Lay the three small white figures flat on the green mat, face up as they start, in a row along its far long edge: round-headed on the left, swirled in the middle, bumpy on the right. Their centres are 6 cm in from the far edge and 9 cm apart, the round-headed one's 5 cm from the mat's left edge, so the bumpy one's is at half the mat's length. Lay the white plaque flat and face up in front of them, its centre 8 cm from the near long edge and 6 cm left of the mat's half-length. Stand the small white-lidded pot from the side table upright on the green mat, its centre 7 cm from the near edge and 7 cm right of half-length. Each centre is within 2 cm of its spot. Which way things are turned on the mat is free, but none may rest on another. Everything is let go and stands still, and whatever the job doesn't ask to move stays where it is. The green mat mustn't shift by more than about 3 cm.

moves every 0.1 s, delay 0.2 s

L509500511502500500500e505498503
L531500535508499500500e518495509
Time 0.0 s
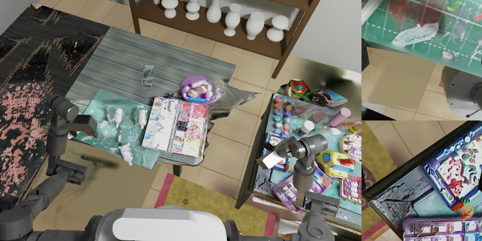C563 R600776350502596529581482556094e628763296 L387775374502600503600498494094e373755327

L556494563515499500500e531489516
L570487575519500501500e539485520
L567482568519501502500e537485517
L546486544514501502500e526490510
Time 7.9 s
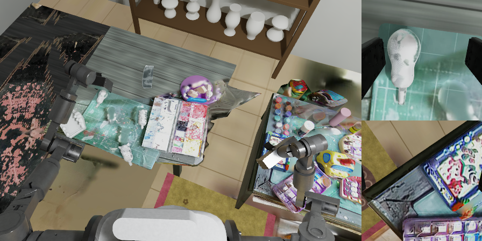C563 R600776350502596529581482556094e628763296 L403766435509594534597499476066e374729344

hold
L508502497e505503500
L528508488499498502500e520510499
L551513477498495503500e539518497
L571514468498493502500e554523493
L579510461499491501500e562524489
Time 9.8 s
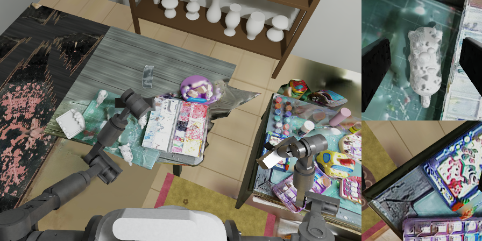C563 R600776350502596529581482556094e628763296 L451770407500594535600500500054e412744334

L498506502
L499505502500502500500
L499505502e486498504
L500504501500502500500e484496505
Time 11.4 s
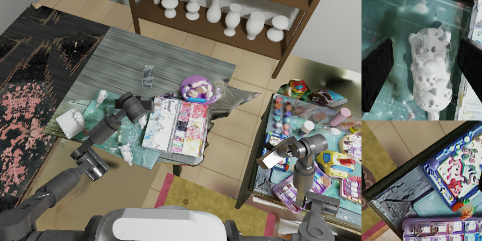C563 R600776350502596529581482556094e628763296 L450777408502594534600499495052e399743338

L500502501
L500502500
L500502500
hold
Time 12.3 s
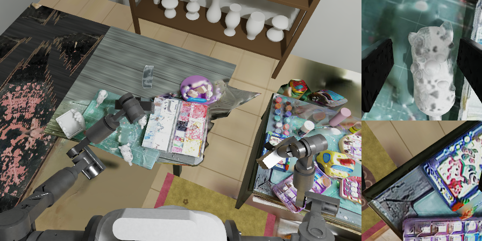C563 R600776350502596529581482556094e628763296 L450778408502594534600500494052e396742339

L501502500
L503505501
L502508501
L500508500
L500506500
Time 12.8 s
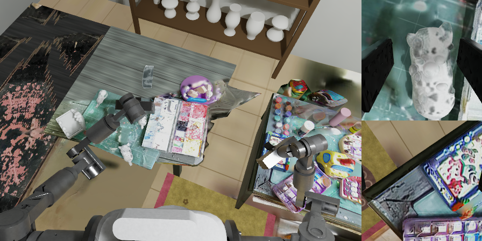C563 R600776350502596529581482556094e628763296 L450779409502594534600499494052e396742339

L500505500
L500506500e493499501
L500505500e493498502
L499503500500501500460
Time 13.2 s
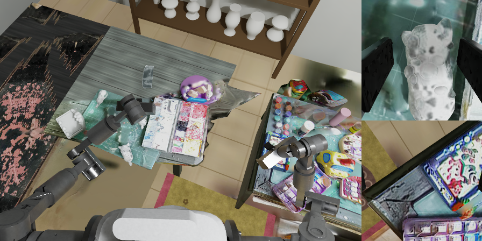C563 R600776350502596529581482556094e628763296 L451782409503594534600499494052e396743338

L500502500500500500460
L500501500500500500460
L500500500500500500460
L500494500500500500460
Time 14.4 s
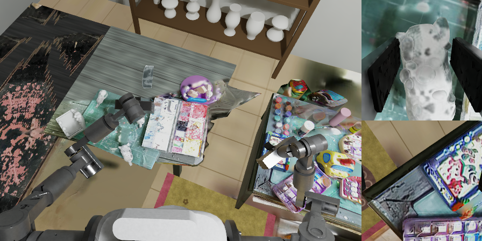C563 R600776350502596529581482556094e628763296 L450778409502594535600500494041e393740340

L491501508500507500490
L490501510500508500490
L489501509500506500490
L490501509500506500490
L490501510500507500490
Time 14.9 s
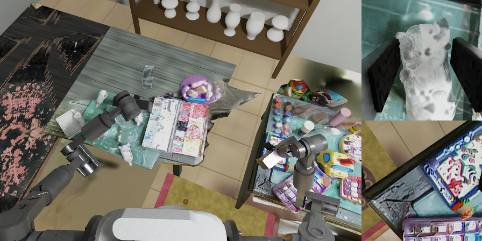C563 R600776350502596529581482556094e628763296 L448778412506594534599500485041e390739341

L489501510500507500490
L490501509500507500490
L490501509500507500490
L489501510500507500490
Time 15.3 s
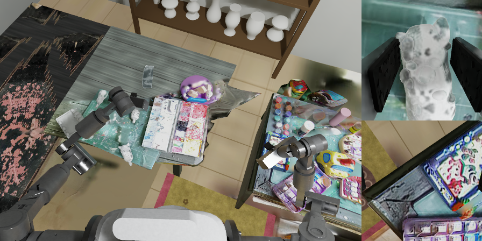C563 R600776350502596529581482556094e628763296 L444779416509594533597500475041e385737342

L489501510500507500490
L490501509500507500490
L494505505500504500490
L498508502
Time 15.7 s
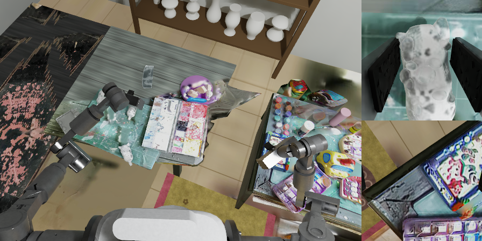C563 R600776350502596529581482556094e628763296 L440779420512594532593500464041e381735342

L500507501
L500507500
L500504500500500500522
L500502500500500500522
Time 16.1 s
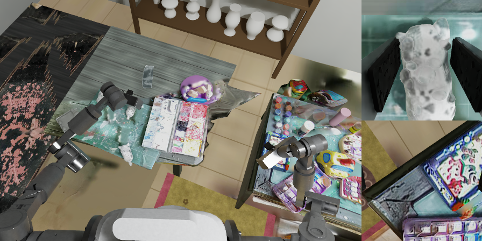C563 R600776350502596529581482556094e628763296 L438782421513594532593499463041e379736342

L500501500500500500518
hold
L500493500
L500487500
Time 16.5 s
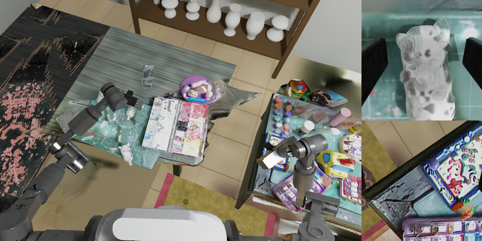C563 R600776350502596529581482556094e628763296 L439783421513594532593499463062e379736342

L500478500
L500472500
L500469490499492500500
L500469480497484500500
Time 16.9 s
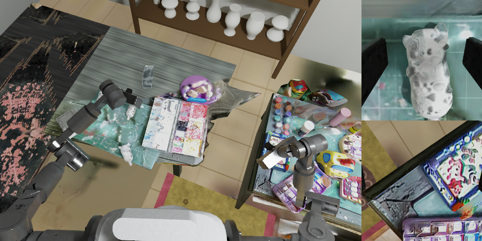C563 R600776350502596529581482556094e628763296 L438777421513594532593500462062e380733344

L500469476496483500500
L500469476496483500500
L500482486498490500500
L501495497
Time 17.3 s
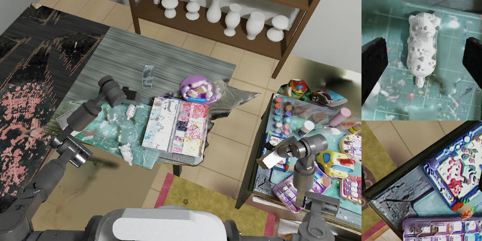C563 R600776350502596529581482556094e628763296 L437764412506596529599499484062e383730346

hold
hold
hold
L500500497499499500500e500501500
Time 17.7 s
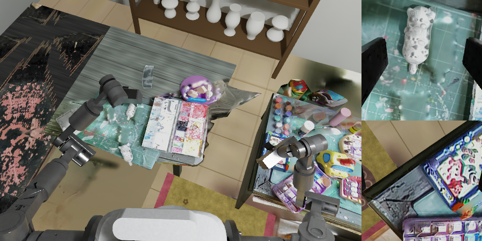C563 R600776350502596529581482556094e628763296 L438760410505596529599498489062e386728346

L502502489498497499500e499503499
L504505479496495497500e499507497
L505508469494493497500e499510495
L505509461493490497500e499512494
L504510455492489497500e499514493
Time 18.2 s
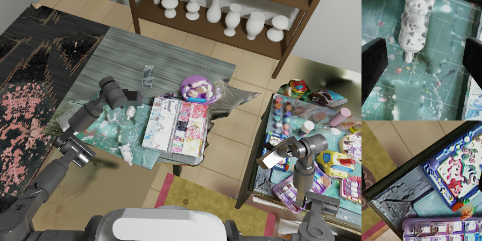C563 R600776350502596529581482556094e628763296 L439762404506597525600495495062e386730345

L502510451491489498500e499515492
L499510450491488499500e499515491
L497509450491488500500e499516491
L494507452492489501500e499515491
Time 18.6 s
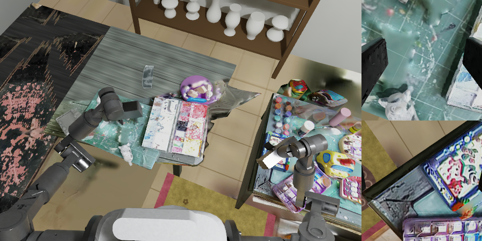C563 R600776350502596529581482556094e628763296 L439765385506599514599492514062e385736342

L492506457494490502500e499514491
L491505462495492502500e499513492
L492504469496493502500e499511493
L493503478497495501500e499508495
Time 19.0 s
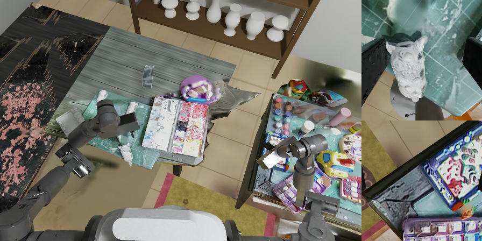C563 R600776350502596529581482556094e628763296 L436768366503600504595496531062e385742339

L496502487498497501500e499505497
L498501495e500502499
hold
hold
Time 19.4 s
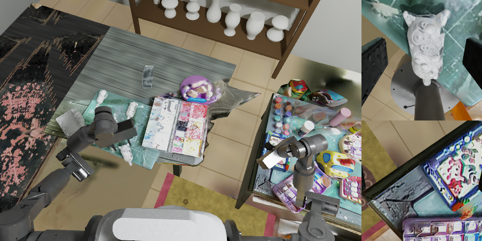C563 R600776350502596529581482556094e628763296 L433769358500600500593499537062e384745337

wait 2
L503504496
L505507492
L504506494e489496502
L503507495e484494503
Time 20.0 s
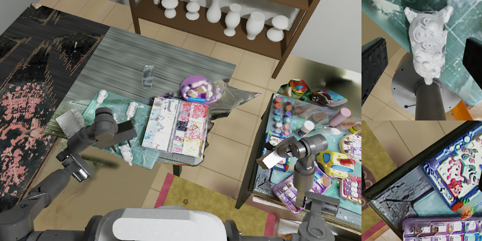C563 R600776350502596529581482556094e628763296 L433770357500600500593500537062e384745337

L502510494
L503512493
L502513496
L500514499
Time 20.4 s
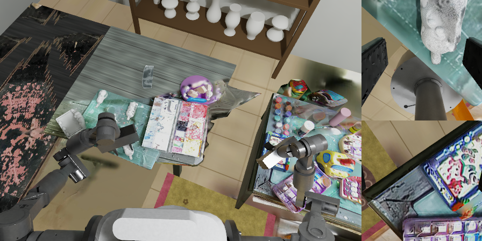C563 R600776350502596529581482556094e628763296 L435774354500600500593500537062e381745336

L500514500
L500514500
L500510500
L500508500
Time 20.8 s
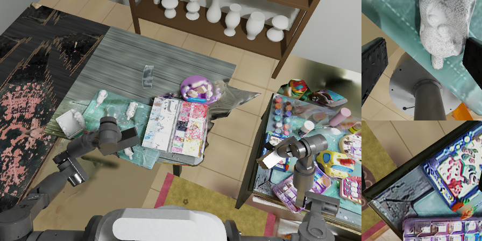C563 R600776350502596529581482556094e628763296 L436779353501600500593499537062e380748334

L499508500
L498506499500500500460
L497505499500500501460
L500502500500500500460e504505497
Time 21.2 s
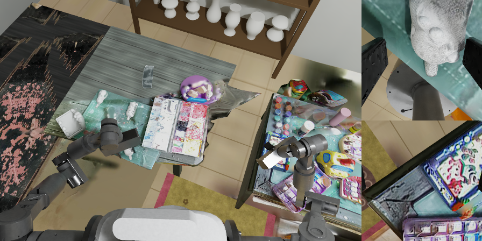C563 R600776350502596529581482556094e628763296 L436783354501600501593499537053e379750333

L500500500500500500460e505504497
L500494500500500500460
L500487500500500500460
L496475512500508500490
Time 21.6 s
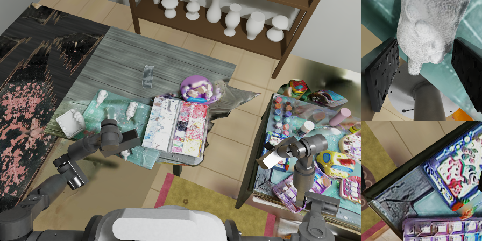C563 R600776350502596529581482556094e628763296 L436783353500600500593499537043e379750332

L492466524500516500490
L491462529500518500490
L491462529500518500490
L494477517501510500490
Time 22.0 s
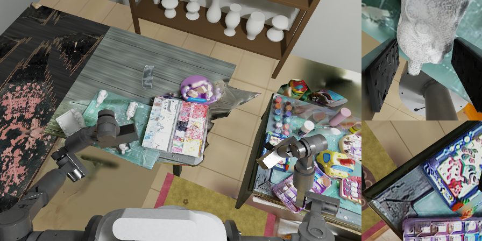C563 R600776350502596529581482556094e628763296 L434773359500600500598500522043e379743338

L499493505e494489505
Le496496502
hold
hold
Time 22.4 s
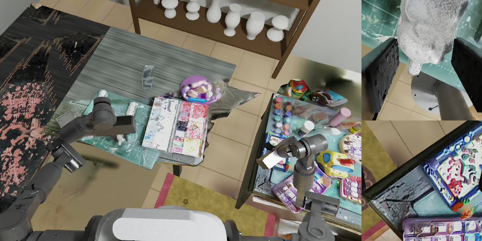C563 R600776350502596529581482556094e628763296 L432765365500600501600500509043e377734343

hold
L500500503e499498501
L500502511499502500490e499494503
L500504523498504500490e498488506
L499506534498504500490e497482508
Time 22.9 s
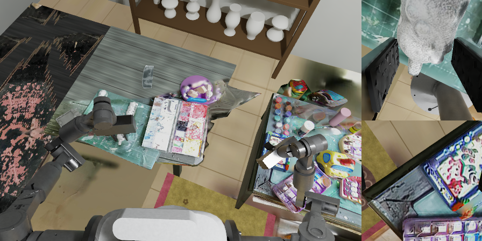C563 R600776350502596529581482556094e628763296 L432765366500600500600500509043e376732344

L496507543498505500490e497477510
L490507549498506500490e496474510
L484507554500505500490e496472510
L478506555501504499490e495472509
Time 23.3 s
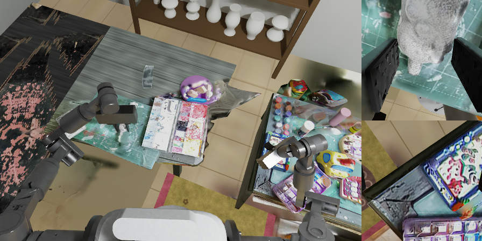C563 R600776350502596529581482556094e628763296 L432768381500600496600500501043e375725347

L473504553501504499490e496473508
L470503548502504500490e497474507
L471501541503503500490e497478505
L475500531502502500490e497483504
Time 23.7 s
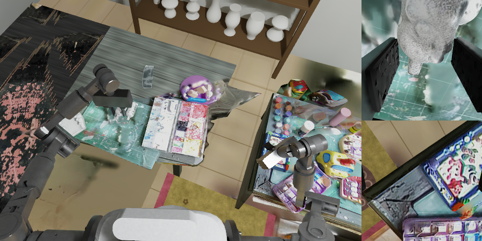C563 R600776350502596529581482556094e628763296 L423771404501600497600499493043e374714350

L485500518e499490502
L494499507e499496501
hold
hold
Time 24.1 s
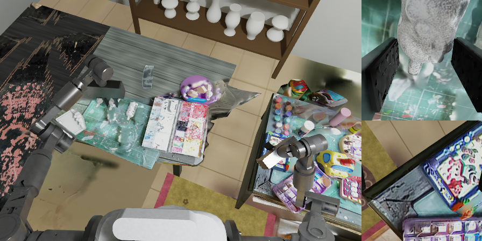C563 R600776350502596529581482556094e628763296 L414772415501600499600499491043e373708352

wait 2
L500506500
L500512500
L500515499
L500512500e504514497
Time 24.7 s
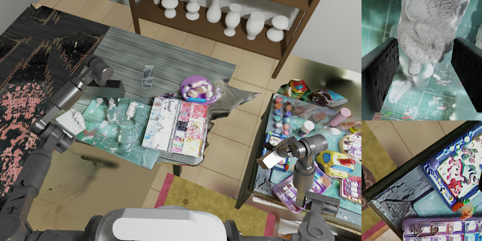C563 R600776350502596529581482556094e628763296 L415772415501600500600499491043e373708352

L500511500e505515497
L501513499
L501515499
L500512500
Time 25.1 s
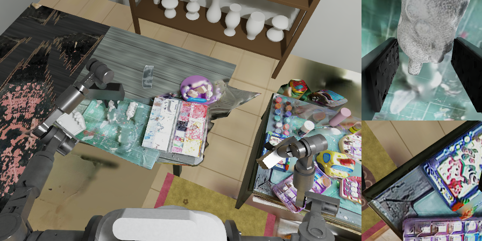C563 R600776350502596529581482556094e628763296 L413778416500600500600500491043e373713351

L500508500
L500507500
L500504500501500501524
L500502500501500501524
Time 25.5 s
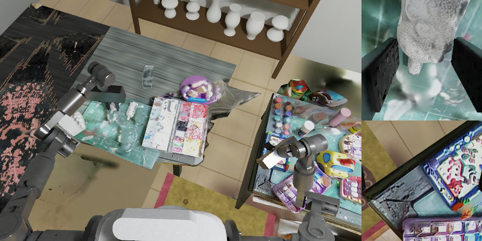C563 R600776350502596529581482556094e628763296 L414782415501600500600499491043e374715350

L499501500500500500520
Le503504499
L500493500e503502500
L501487499
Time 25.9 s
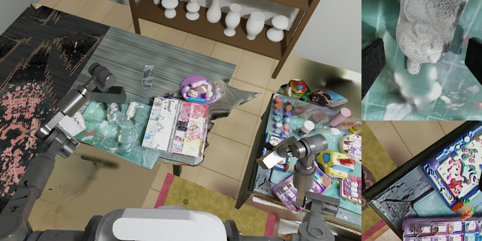C563 R600776350502596529581482556094e628763296 L413783416500600501600500491066e374716350

L500479500
L500473500
L492472498502492500500
L484475496503484501500
